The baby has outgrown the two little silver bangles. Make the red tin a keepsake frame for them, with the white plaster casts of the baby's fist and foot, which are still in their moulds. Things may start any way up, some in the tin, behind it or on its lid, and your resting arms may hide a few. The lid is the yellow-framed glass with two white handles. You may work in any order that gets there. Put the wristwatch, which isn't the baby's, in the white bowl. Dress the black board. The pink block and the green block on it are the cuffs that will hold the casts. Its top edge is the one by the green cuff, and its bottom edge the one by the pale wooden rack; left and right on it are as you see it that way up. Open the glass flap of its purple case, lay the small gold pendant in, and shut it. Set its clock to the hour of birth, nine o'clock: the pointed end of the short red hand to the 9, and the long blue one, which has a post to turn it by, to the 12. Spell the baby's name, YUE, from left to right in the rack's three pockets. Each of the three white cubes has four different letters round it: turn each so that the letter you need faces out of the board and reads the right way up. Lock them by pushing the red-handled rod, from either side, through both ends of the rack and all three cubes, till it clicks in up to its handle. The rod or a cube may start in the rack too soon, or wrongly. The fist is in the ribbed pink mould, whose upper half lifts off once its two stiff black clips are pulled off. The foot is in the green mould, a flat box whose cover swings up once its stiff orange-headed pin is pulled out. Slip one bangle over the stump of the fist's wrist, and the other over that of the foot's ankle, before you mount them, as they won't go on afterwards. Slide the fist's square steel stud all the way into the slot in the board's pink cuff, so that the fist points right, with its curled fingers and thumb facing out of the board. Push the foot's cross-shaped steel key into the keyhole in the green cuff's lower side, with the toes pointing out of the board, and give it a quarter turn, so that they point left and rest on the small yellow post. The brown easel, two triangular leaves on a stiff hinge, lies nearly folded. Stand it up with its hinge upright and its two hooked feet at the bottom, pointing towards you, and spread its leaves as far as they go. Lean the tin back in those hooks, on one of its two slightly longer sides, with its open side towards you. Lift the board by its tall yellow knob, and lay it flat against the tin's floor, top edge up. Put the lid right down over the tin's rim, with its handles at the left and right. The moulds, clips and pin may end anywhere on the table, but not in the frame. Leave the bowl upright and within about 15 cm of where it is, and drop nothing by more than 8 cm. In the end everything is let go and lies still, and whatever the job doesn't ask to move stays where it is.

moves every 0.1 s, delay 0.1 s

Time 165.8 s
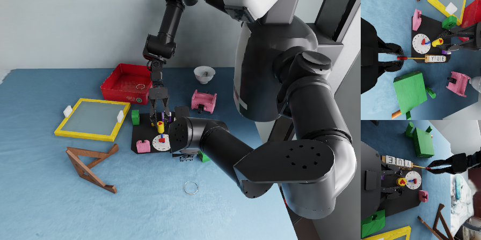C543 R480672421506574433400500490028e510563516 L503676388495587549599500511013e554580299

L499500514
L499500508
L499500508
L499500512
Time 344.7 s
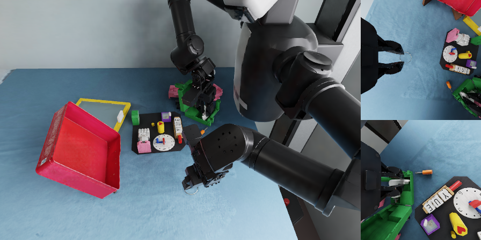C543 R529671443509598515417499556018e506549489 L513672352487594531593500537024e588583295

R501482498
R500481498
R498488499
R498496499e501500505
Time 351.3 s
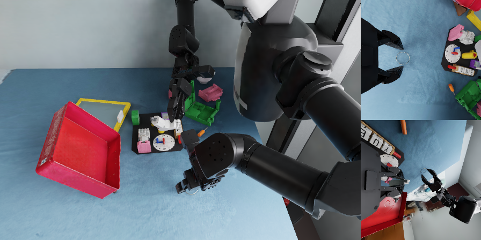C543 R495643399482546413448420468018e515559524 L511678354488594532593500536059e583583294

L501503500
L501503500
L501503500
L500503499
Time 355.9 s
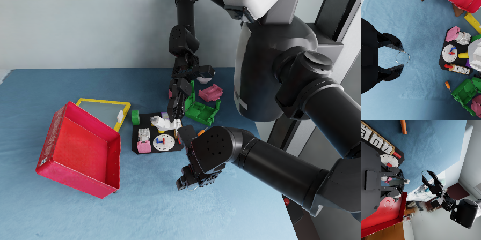C543 R495643399482546413448420468018e515559524 L510673354492594534594495535051e580582295

L463477510507504490490e450490505
L455467517509505490490e444488510
L451456527511506491490e442484515
L450447532512506493490e443481520
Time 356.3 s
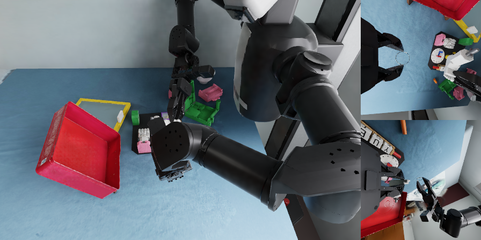C543 R495643399482546413448420468018e515559524 L497662361510588546594476526051e560578297

L453441538513506494490e448482523
L459440539513507495490e453483525
L468444538512507496490e462485524
L477456530509505498490e472488520
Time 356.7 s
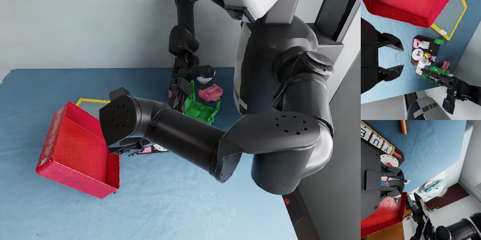C543 R495643399482546413448420468018e515559524 L481639376524576560592463511051e541571305

L485473518505503499490e484493513
L493489507e493497506
L497497502
hold
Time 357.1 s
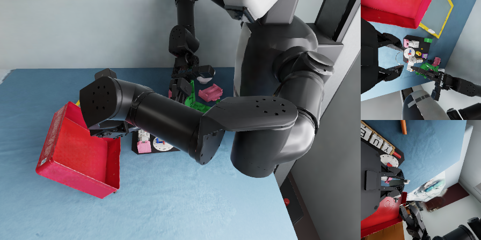C543 R495643399482546413448420468018e515559524 L476629382527572564592461505051e533568311

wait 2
L498500506500502497490e491500508
L496500520501507490490e470502526
L495501533501511485490e456505543
L495502531501509488490e464506540
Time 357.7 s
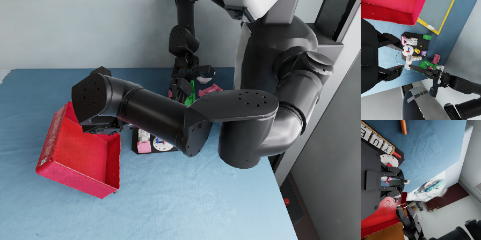C543 R495643399482546413448420468018e515559524 L475628387539568563588452498051e528568316

L497502516500503495490e483504520
L498502503
hold
hold
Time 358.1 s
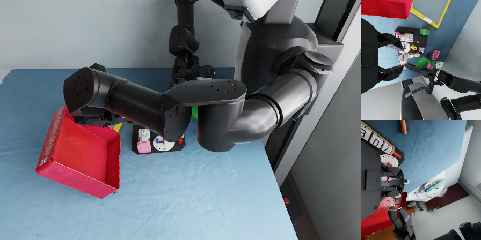C543 R495643399482546413448420468018e515559524 L474628393547564561584445493051e520570324

hold
hold
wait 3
L502502500
L504505500
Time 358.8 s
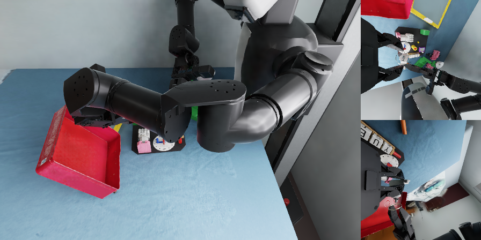C543 R495643399482546413448420468018e515559524 L474629393546564561584446494051e520570324

L507508502
L509510504
L508507504
L508508504
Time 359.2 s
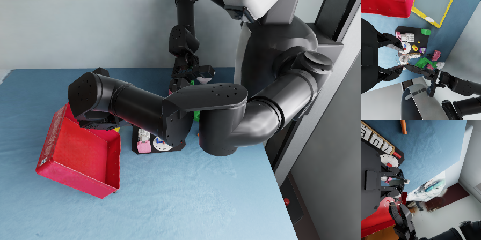C543 R495643399482546413448420468018e515559524 L476632394546565561584446494051e521571323

L508510505
L508508504
L508507504
L509509505
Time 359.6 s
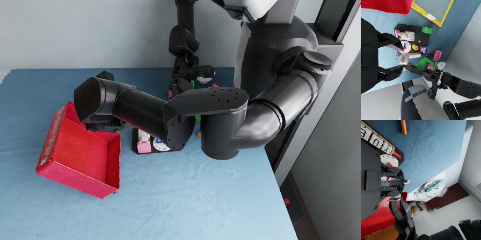C543 R495643399482546413448420468018e515559524 L478635395546565561584446494051e521572322

L508507504
L508507503
L508508504
L508508504
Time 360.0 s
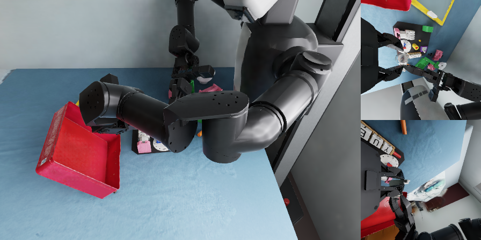C543 R495643399482546413448420468018e515559524 L481639396546565561584446494051e522574321

L505504503500501499514
L503501501500501499512
L502500501501500500510
hold
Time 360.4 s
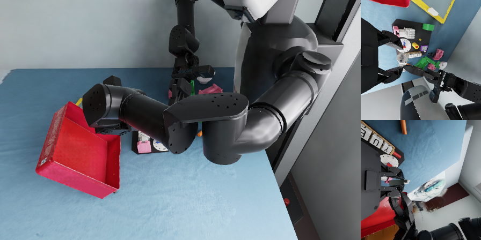C543 R495643399482546413448420468018e515559524 L482640397547564561584445494059e522574321

Le499496501
L501499502e498495502
hold
hold
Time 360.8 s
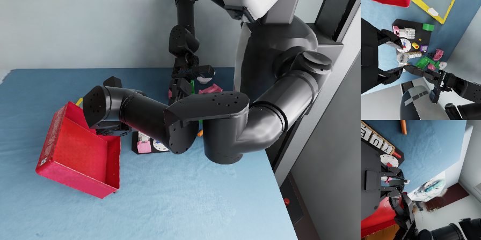C543 R495643399482546413448420468018e515559524 L482641397546564561584446494062e522573320

L498495497
L495491494
L492490491
L493492493
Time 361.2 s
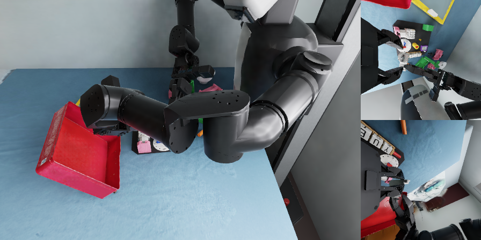C543 R495643399482546413448420468018e515559524 L481638396547564561584445493062e522573320

L494492493
L494491492
L492491491
L494493493
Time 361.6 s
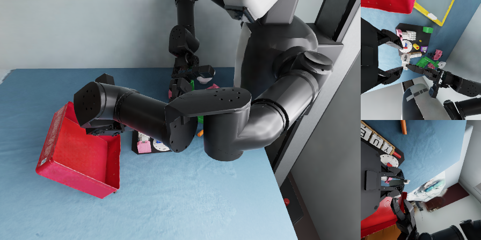C543 R495643399482546413448420468018e515559524 L479635392546564561584445493062e522571321

L497496497
hold
hold
hold
